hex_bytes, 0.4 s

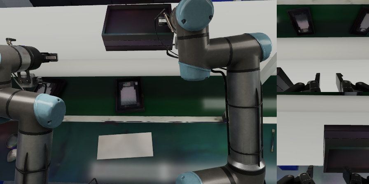R 116 449 588, 2 65 76, -100 -1 3, 61. L -363 507 490, 2 71 70, -100 0 3, 35. Camera 1223, -4 84 53, 100 5 0

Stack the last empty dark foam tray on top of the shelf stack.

8128037E08008008004FF8008008008008008009C1
